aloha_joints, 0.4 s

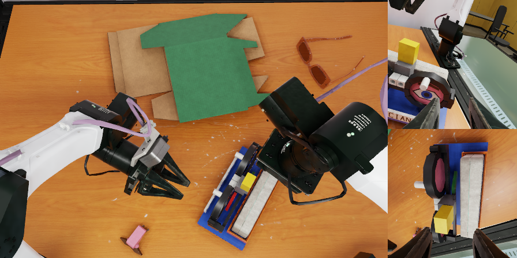R joints 38 77 77 -78 -4 73, 194 -136 200, 13 19 -97, -54 -81 -23, 38. L joints -26 100 59 -59 81 81, 170 32 162, -47 -87 -15, -85 40 33, 27. Camera -7 -6 850, 40 2 -92, 0 -100 -2
[-0.462, 1.737, 1.037, -1.038, 1.417, 1.406, 0.29, 0.660, 1.341, 1.349, -1.360, -0.068, 1.267, 0.41]

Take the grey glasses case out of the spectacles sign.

[-0.462, 1.737, 1.035, -1.038, 1.417, 1.405, 0.30, 0.469, 1.537, 1.410, -1.437, -0.202, 1.005, 0.48]
